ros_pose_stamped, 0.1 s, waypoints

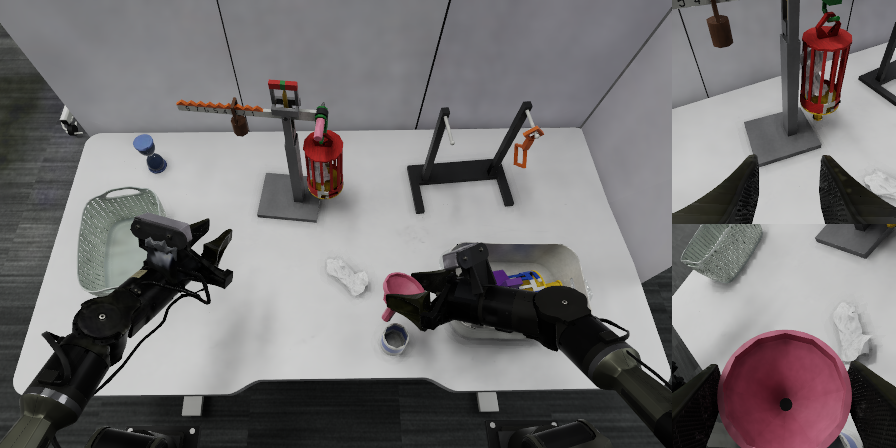R 226 -98 192, 35 79 -50, 62 -60 -51, 70. L 301 194 250, 80 -40 -46, -45 -89 -1, 33. Camera -1 11 857, 46 0 -89, -1 -100 0
right_pose: {position: {x: 0.2261, y: -0.0984, z: 0.1916}, orientation: {x: -0.837, y: -0.222, z: -0.315, w: 0.388}}
right_gripper: {position: 0.0696}
left_pose: {position: {x: 0.3012, y: 0.1943, z: 0.2499}, orientation: {x: 0.830, y: -0.198, z: 0.508, w: 0.117}}
left_gripper: {position: 0.0331}

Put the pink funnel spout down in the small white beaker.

right_pose: {position: {x: 0.2034, y: -0.0980, z: 0.1687}, orientation: {x: -0.812, y: -0.347, z: -0.361, w: 0.301}}
right_gripper: {position: 0.0293}
left_pose: {position: {x: 0.2964, y: 0.1927, z: 0.2435}, orientation: {x: 0.831, y: -0.212, z: 0.500, w: 0.122}}
left_gripper: {position: 0.0344}
